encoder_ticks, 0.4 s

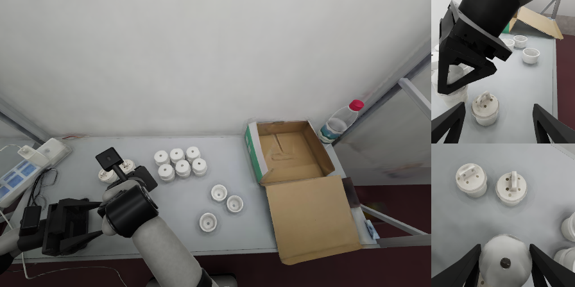R joints -6 -5 -38 -105 2 73 -1, 480 126 91, 47 43 -77, 65 -76 -2, 46. L joints -2 78 -32 -109 46 -29 -47, 381 173 114, 29 -93 -24, -95 -30 1, 65. Camera 299 -96 579, 53 -5 -84, -4 -100 3
1982,1990,1616,849,2073,2883,2033,46,2026,2940,1688,813,2566,1723,1513,65

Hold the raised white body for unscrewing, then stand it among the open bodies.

1975,2025,1621,779,2092,2921,2029,0,2016,2913,1689,810,2551,1748,1508,66
